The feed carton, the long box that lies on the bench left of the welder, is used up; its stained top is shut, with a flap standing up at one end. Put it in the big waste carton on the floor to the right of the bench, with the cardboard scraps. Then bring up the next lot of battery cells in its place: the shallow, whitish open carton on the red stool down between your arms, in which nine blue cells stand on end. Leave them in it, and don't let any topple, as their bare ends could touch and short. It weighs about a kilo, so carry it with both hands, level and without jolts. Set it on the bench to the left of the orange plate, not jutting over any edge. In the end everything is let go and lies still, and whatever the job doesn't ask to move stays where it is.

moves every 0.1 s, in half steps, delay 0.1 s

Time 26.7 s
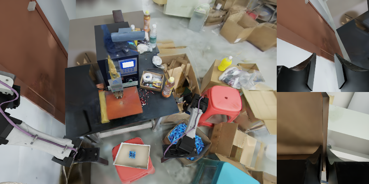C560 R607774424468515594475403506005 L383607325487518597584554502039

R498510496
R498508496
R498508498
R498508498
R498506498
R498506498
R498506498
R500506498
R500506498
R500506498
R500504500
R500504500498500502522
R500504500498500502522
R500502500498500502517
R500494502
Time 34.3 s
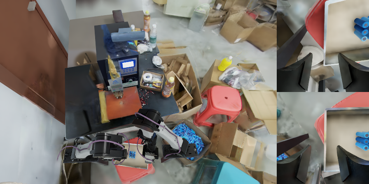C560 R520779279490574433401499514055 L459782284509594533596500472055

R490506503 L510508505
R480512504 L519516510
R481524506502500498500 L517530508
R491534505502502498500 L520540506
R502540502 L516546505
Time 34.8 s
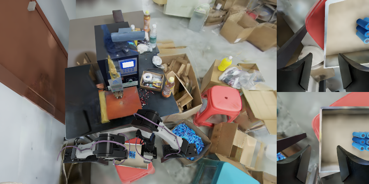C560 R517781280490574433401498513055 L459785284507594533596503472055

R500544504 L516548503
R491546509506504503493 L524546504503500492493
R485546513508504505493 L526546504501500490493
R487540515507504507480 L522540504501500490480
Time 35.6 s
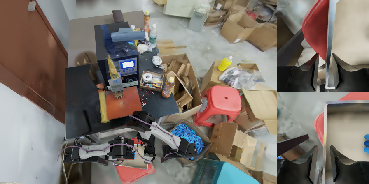C560 R519792279492573432401501513023 L458799283506594533596504471022

R497508514508502505482 L510498501503500494482
R499508512506502503492 L504498504502498496493
R501508512506502503496 L501498506
R501508512506502503495 L501498506
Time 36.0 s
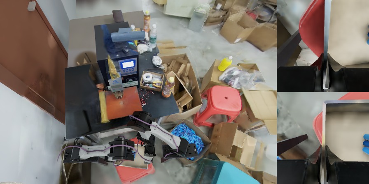C560 R519792279491573432401500513005 L459799283508594532596501471005

R501508512506502503495 L501498506
R501500512506502503495 L499490506
R501492510508500501495 L499482506
R501478510508500501496 L500470504
R501466510506500499496 L502458504
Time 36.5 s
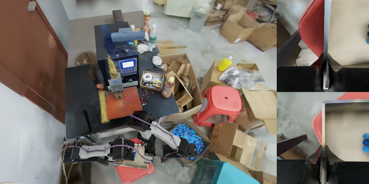C560 R519792279489573433401499514005 L459799282509594532596501471005

R501462506506500499496 L500454502
R502462500 L500458498
R505470486 L505470488498500498496
R506476476499502494496 L506478480
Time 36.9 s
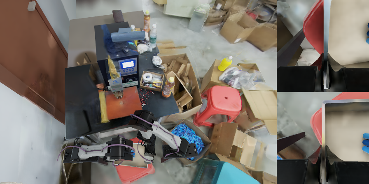C560 R518789281488575435401496513005 L458795284509593535596502471005

R503480468499504494496 L503482472496502498496
R499482462498506496496 L501482470
R498482456498508496496 L499482466498504500496
R496482453498508496496 L499482464
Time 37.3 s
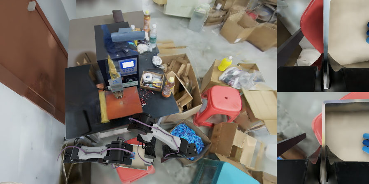C560 R518788277489576435401497514005 L458795280510593534595501470005

R496482453498508496496 L499482464498504500496
R496484453498510496496 L499482464
R498486458496510498496 L499482468
R498486460496508498496 L499482470498502502496
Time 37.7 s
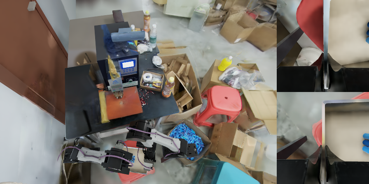C560 R517788270488576436401498516005 L458795275512593534595500467005

R499490468496508498496 L500486476
R498494474496506498496 L502490482
R499504484496506498496 L503500488
R503512488 L505508490
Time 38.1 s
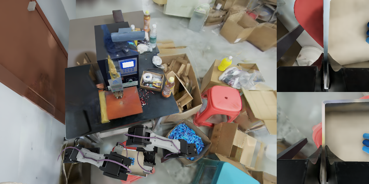C560 R517788266486576436402497518005 L457794272512593534594500466005

R505510490 L507508493
R503512490496504496496 L507512493
R503510492496504496496 L505512494
R503514492496504496496 L507516495
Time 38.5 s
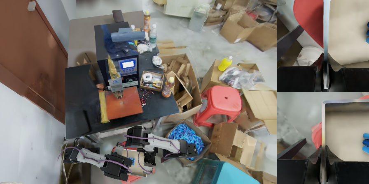C560 R517790266485576436402496518005 L457796272511593534594502466005

R505510492497504494496 L507512495
R504506496496504496496 L506510497
R504508500496502496496 L506508501
R504508498496502496520 L506508501
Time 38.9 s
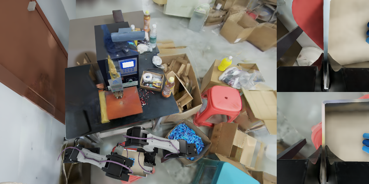C560 R517792266485576436402496518005 L457798272511593534594501466005

R504506498498500496520 L506506499
R504504496498500496516 L506504499
L508502499
L508500499
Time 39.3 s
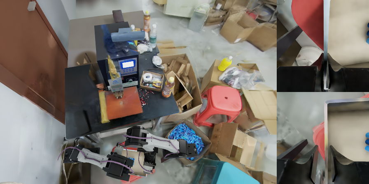C560 R518793266486575436402498519024 L457799272511594534594501467005

L508500499
L508500499
R498500498494500499509 L508500499
R498498498490500501509 L506500499
R499496494478500504506
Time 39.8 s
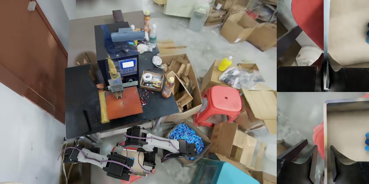C560 R517793266486575435402498519030 L457799272511594533595501467005

R503494490465498505500
R505492486457498506500
R508488483453496510500
R512484477457494508500
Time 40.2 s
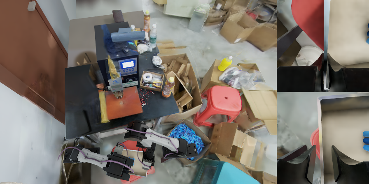C560 R515794268483566427402498522033 L457799272511594533595501468005

R516482475463494507500
R516480475474494504500
R514482479480496502500
R511484485486498501500
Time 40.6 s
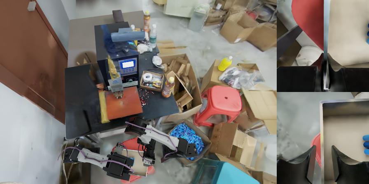C560 R516794267482555419402498520033 L457799272510594533595501468005

R507488489490500501500
R507490489492500499500
R505490490492500499500
R507492493494500499500
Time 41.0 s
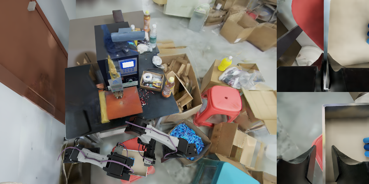C560 R517793266483553417402498519033 L457799272510594533595501468005

R505494494
R502498498
hold
hold
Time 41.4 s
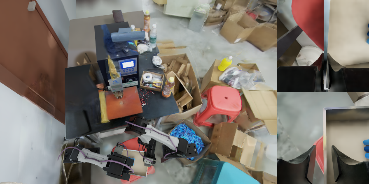C560 R517792265483551416402498519033 L457799272510594533595501467005

hold
hold
R499500506500498498484
R497500512500496500484 L500500500500496500496
R495502512500498500473
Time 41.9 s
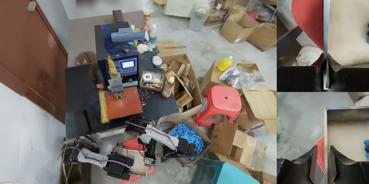C560 R517792265483551415402499519022 L457799272510594533594501467005

R495502508500498500482
R500502502502496498493
R502502502
hold
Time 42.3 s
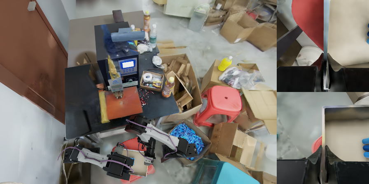C560 R516792266483550415402498518005 L457799272510594534594502467005

hold
R502494502 L498492500
R502486502 L498484500
R502470502502500498496 L500470502498498498496
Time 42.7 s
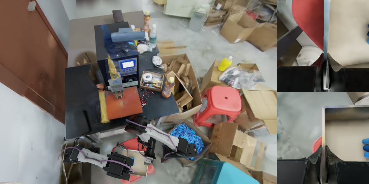C560 R517792266484550415402498518005 L457799272509594534595502467005

R500456502502502498496 L504458504498500496496
R498450504 L501456506
R494454503500506498496 L495462508498502498496
R492468503500506498496 L495476506
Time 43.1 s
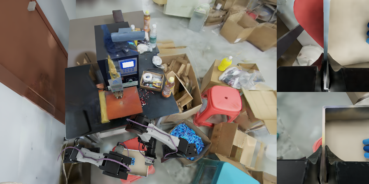C560 R517788266484550415402497517005 L458793272510594534594502467005

R494478501 L498488504
R494482501 L498492502
R492484503 L498494502
R492484503 L498494502
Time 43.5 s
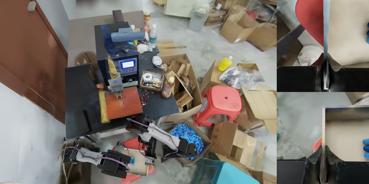C560 R517787266483550415402497517005 L458792273510594534594502466005

R492484501 L498494500
R492486501 L496496500
R494490501
R494494501
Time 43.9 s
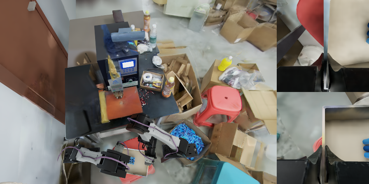C560 R517785266483551416402498518005 L458791273511593534594502466005

R496498500 L500502496
L501502494
L500502496
R496490500 L500492498
R496480500 L500484500498502500496
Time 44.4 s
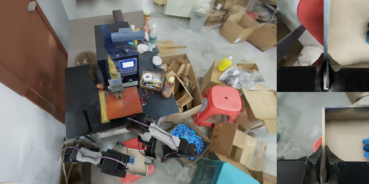C560 R517785267483551416402498519005 L457791273511593534594502466005

R496460500498506500496 L502464504498504500496
R496446498498508500496 L501448508498506500496
R492424497498510500496 L499426514498510502496
R488412497498514500496 L496412520498514502496
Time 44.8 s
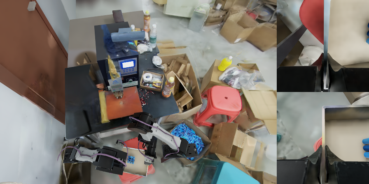C560 R517778267481552417402499522005 L458785275513593534593500464005

R486394495498518502496 L498394526498518502496
R486384495498522502496 L499384532498522504496
R485378493496526502496 L499378534497526506496
R483376490496528500496 L495376538497530508496
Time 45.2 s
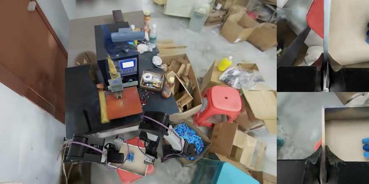C560 R516760266472552420405498532005 L458767281517593533589499455005

R479376490496530500495 L496376540497532510496
R479374486494532499495 L498374542499536512496
R479376486494534499495 L504370545501538514496
R475372488496534500495 L504368547501540514496
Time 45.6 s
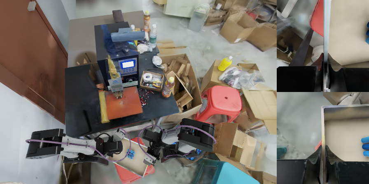C560 R514739264458552426412498548006 L460747287524593528581497442005

R469370489496536498495 L504364549501542514496
R463364493496536498495 L504362549501542512496
R454358496496536498495 L500358548501542510496
R448354501498538498495 L496354548501540508496
